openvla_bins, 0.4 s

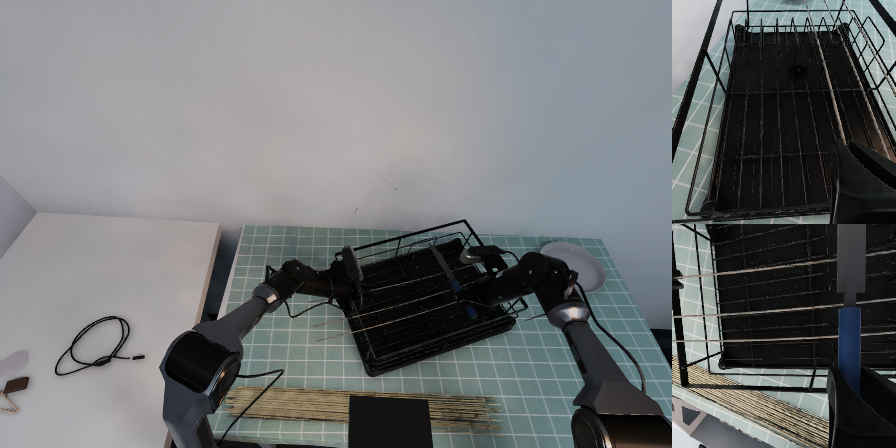R 297 174 790, -29 42 86, 94 -2 33, 15. L 72 166 855, 77 24 59, 24 75 -62, 3. Camera 925, 0 -63 -77

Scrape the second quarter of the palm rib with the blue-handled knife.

130 127 122 129 128 129 0 127 130 133 126 121 132 42
